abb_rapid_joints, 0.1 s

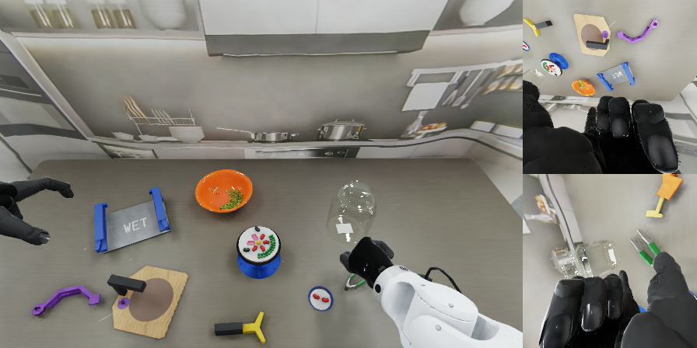R joints -85 -28 49 -113 -99 -2 23, 430 -270 98, 22 -41 -88, -90 -43 -3, 57, tips -35 -120 180, -35 -193 180, -13 -137 112, 1 -131 102, 13 -132 90. L joints 126 -25 -136 -127 11 15 -54, 370 332 311, -4 -63 -78, 93 27 -27, 94, tips -39 102 184, -38 216 180, 2 139 117, 13 138 107, 27 128 86. Camera 118 -33 696, 71 2 -70, 2 -100 -1
T_ROB_R: MoveAbsJ [-85.5,-28.3,49.3,-112.6,-99.5,-2.2,23.4], vmax, fine, tool0;
T_ROB_R: g_MoveTo 56.7;
T_ROB_R: Set_thumb [-34.9,-119.7,179.5];
T_ROB_R: Set_index [-34.8,-193.3,180.1];
T_ROB_R: Set_middle [-13.0,-136.7,112.2];
T_ROB_R: Set_ring [1.5,-130.9,102.4];
T_ROB_R: Set_little [12.8,-132.0,90.2];
T_ROB_L: MoveAbsJ [126.4,-25.1,-136.0,-126.8,11.0,15.0,-53.5], vmax, fine, tool0;
T_ROB_L: g_MoveTo 94.0;
T_ROB_L: Set_thumb [-39.0,101.9,183.8];
T_ROB_L: Set_index [-37.8,215.8,180.0];
T_ROB_L: Set_middle [2.1,139.2,117.1];
T_ROB_L: Set_ring [13.1,137.9,106.5];
T_ROB_L: Set_little [26.8,128.3,86.4];

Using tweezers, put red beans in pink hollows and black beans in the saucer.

T_ROB_R: MoveAbsJ [-84.6,-30.1,46.2,-109.9,-106.9,-2.6,22.0], vmax, fine, tool0;
T_ROB_R: g_MoveTo 46.1;
T_ROB_R: Set_thumb [-30.9,-123.3,179.0];
T_ROB_R: Set_index [-30.3,-187.9,179.5];
